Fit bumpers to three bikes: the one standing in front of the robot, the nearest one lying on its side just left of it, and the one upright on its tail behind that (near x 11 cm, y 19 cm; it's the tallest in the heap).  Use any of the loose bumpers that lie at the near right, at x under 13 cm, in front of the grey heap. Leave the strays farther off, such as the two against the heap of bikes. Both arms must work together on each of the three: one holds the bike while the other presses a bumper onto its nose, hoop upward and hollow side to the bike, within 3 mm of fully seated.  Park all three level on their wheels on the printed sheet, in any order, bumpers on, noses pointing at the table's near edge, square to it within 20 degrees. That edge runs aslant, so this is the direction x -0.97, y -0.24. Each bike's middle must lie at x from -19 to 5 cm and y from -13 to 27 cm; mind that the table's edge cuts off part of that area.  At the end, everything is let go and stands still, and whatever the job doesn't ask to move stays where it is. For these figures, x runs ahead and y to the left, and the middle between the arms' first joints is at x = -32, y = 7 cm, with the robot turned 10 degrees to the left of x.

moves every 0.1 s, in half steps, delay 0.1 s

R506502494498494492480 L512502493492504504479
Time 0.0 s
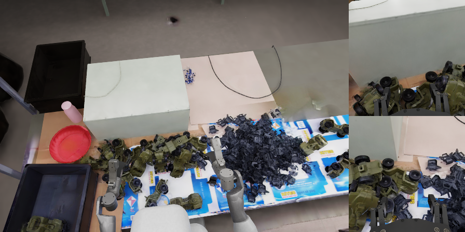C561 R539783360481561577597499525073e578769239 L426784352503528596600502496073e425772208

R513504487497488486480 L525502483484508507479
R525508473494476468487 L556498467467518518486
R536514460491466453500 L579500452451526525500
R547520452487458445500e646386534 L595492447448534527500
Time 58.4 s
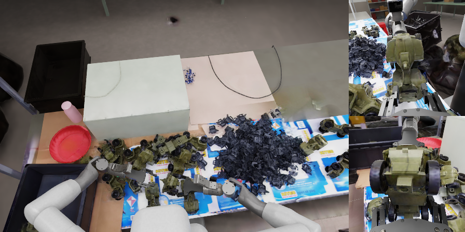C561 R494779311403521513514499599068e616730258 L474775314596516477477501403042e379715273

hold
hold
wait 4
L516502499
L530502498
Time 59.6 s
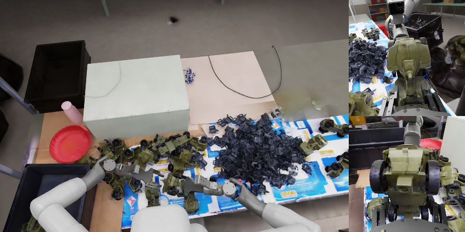C561 R494779311403520513513499599068e615730258 L483775314596515477476503403042e381716277

L541506486
L539506486
L527506489
L517504491
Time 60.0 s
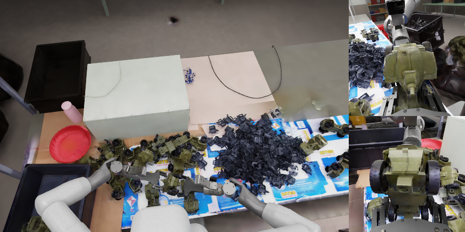C561 R494779311403520513513499599068e615730258 L491776312596515477476503403042e384717279

L508504496500502500460
L504502496500502500460
L502502498500500500469
L500500500500500500474
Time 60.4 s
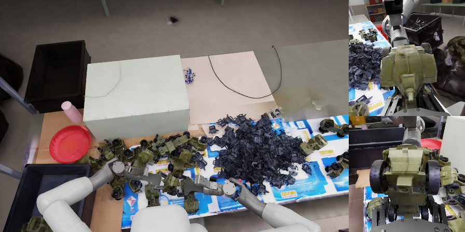C561 R494779311403520513513499599068e615730258 L492777311596515476475503403026e384718280

L500500500500500500474
L500500500500500500474
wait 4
R500500500500500500514
R500500500500500500506
R506500498500500500505
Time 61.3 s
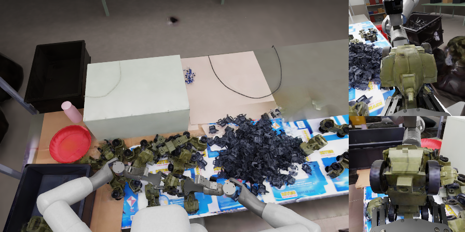C561 R494779311403520513513499599069e616730258 L492777311596515476475503403026e384718280

R512498499
R536494496
R556488493
R573496492513498489486
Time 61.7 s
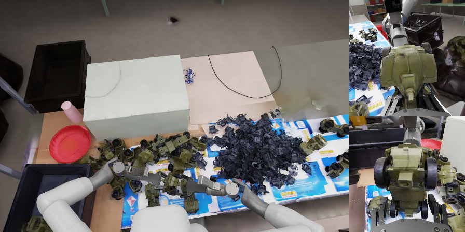C561 R499778310403520513513499599072e617726257 L492777311596515476475503403026e384718280

R577504490525494479486
R579514492544490468491 L498502498502500508490
R580522494556488461500 L496504498503500514490
R581524492558484459500 L490504499509502527490
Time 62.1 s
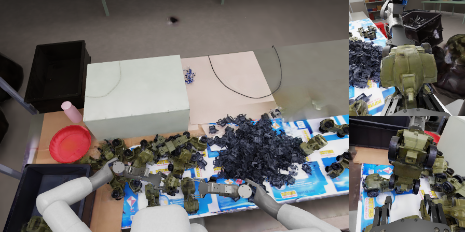C561 R514780308407533514505473596059e621711253 L492778311595519476475502403026e384716280

R579526490556482459500 L486508499512504539490
R579530490554478457500 L486508499516504543490
R579532488552476457500 L486508497516504543490
R581534492553474455500 L484512495514506545490
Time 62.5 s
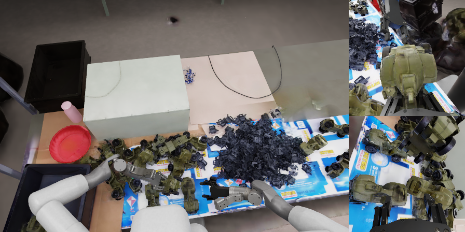C561 R530786306418553519478438576059e622694251 L489781310586546476472502404026e383707279

R579536492551470455500 L484516497516506545490
R579538492547466454500 L486520497516506545490e513470513
R579540492543464454500 L484524495513506547490e521474519
R578542494541462452500 L488524495514506543490
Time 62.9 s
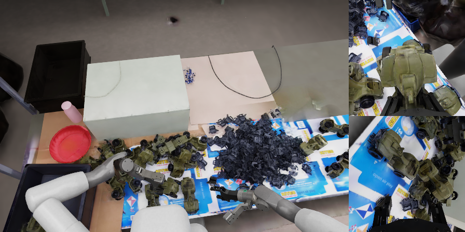C561 R547794305433571524441431541059e620684249 L485786310564574480469501405026e385699281

R577546492539460452500 L490526495514508543490
R577548490533458454500 L492520496510506531490
R577552490529456453500 L496514498507504520490
R579556492527452451500 L496508502503500510490
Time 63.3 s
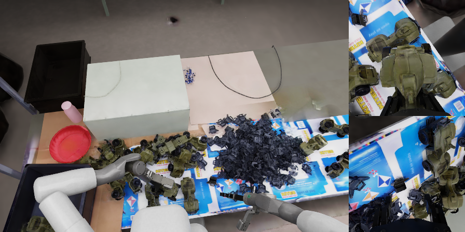C561 R563804303453584527413451500059e619681249 L483791309543589484465500406026e391694287

R579558490525452451500 L500500500
R573556490521454453500
R569556490516456455500
R546540493510468468500
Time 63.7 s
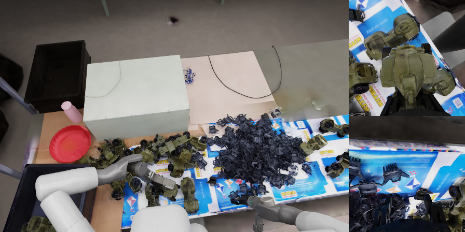C561 R580815301475592530408488462059e620683251 L483791308540590484465499407026e392693288

R528526496505480482500
R512512501504490492500
R504504500
hold
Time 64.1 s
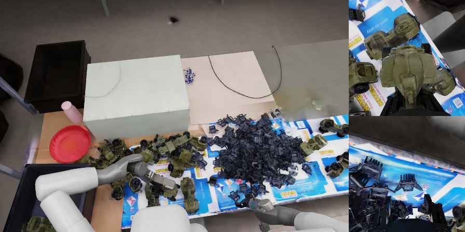C561 R585820301483594531413501450059e620687252 L482791309540590485465500406026e392693288

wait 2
R496518506500498500500
R494538508498496500500
R491546512
R489546515
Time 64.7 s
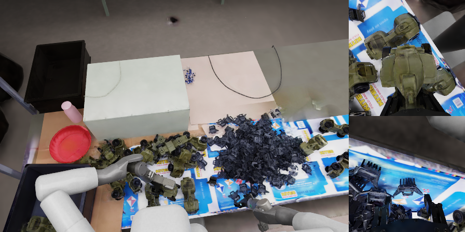C561 R584825301483594530414501449059e621692252 L482791309540590485465500406026e392693288

R489542515
R491538514
R495526510
R498516508
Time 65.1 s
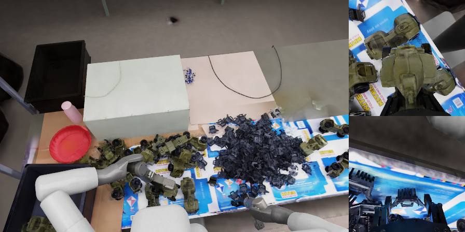C561 R582833303482594529414500449059e622702252 L482791309540590485465500406026e392693288

R500506506500500500495
R500502504500500502495
R500498504500500500495
R502498506502500500495
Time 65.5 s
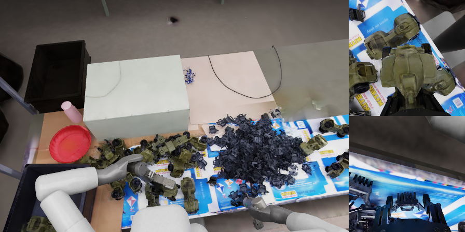C561 R582834304482594529414500449054e622704252 L482791309540590485465500406026e392693288

R500498506502500500495
R498498504500500500495
R500498502500500500495
R500498504500500500495
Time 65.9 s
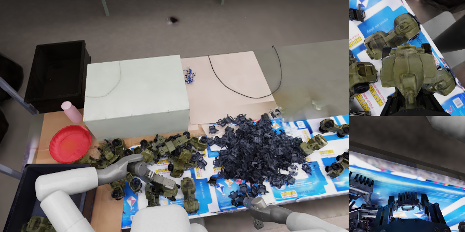C561 R583834304483594529414500449048e622704252 L482791309540590485465500406026e392693288

R498498504500500502495
R498498504500500500495
R500498504502500500495
R500498504502500500495
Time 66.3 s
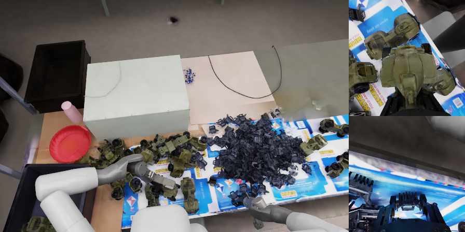C561 R582834304482594529414500449043e622704252 L482791309540590485465500406026e392693288

R498500502500500500495
R500500500500500500508
hold
hold
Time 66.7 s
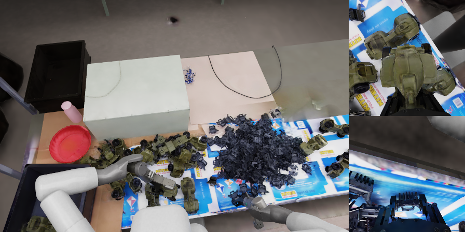C561 R582834304482594529414500449043e622704252 L482791309540590485465500406026e392693288

hold
hold
R500484502
R500466502
R494444502500508504500
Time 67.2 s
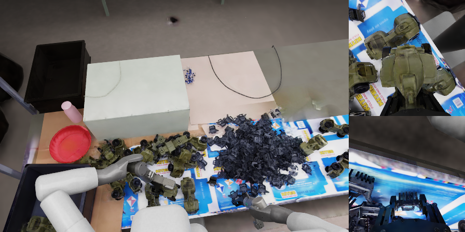C561 R583832304482594529414500449043e622702252 L482791309540590485465500406026e392693288

R490430505500516508500
R478444507497538518500
R469462508494558528500
R462474504492566534500
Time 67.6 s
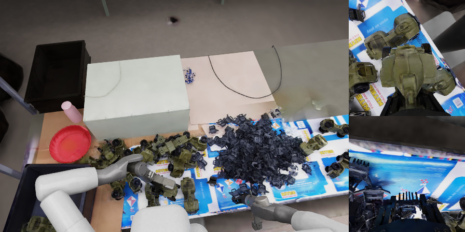C561 R579822305479593531406490468043e621692252 L482791309540590485465500406026e392693288

R464476506492566534500
R462480506492564536500
R464482504492564538500
R462484504492562542500
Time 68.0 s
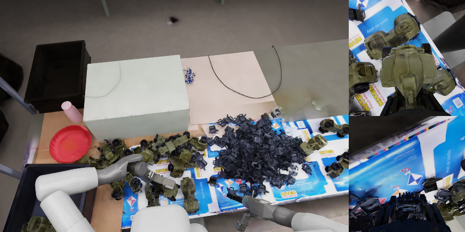C561 R572817306473589537408464517043e621690251 L482791309540590485465500406026e392693288

R462484504492562544500
R464488504490560545500
R460490504489558547500
R462494504489556549500
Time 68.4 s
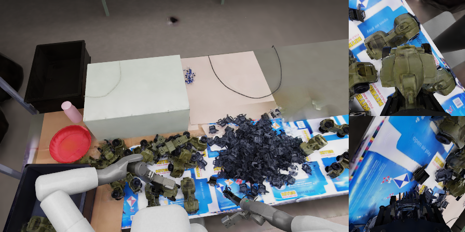C561 R564814306464581546441442556043e621691250 L482791309540590485465500406026e392693288

R464496504489554551500
R464498502487550553500
R464500502487548555500
R464502502485546559500
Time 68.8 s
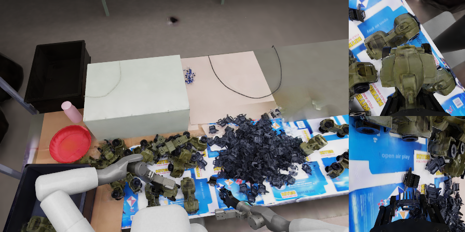C561 R557813308454569556492435575043e622697251 L482791309540590485465500406026e392693288

R464506500483544561500
R466508502483542563500
R466510500482538565500
R466512500480534565500
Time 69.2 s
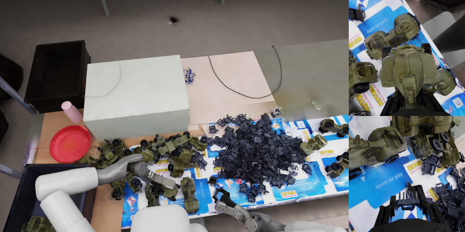C561 R549813308445554564543453577043e622707251 L482791309540590485465500406026e392693288

R466514502480532567500
R470518502485528561500
R474524501485524553500
R482534499490514534500
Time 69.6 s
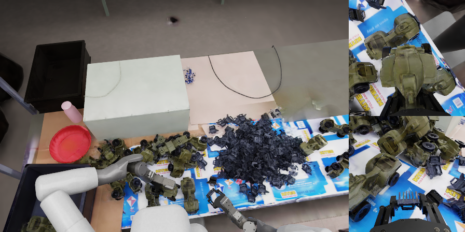C561 R542815309439535571573490567043e620722250 L482791309540590485465500406026e392693288

R490542499497506516500e481556481
R498536500e487538483
R504524500
R502510502
